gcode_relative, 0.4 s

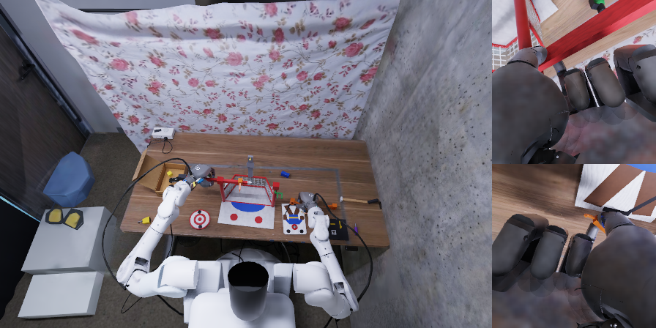R 500 -275 40, 12 22 -97, -91 41 -2, 4, tips -33 -154 230, -35 -168 231, -13 -139 139, 5 -144 129, 24 -149 124. L 527 187 235, 15 -26 -95, 99 8 13, 9, tips -50 159 220, -51 176 222, -25 148 130, -6 152 122, 13 163 111. Camera -184 -19 1426, 56 3 -82, 3 -100 -1

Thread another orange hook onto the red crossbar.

T1 G91 G1 X-22.6 Y-10.1 Z-1.4 A-0.1 B0.1 C-17.9 S0.0
T2 G91 G1 X0.0 Y0.0 Z0.0 A0.0 B0.0 C0.0 S0.0
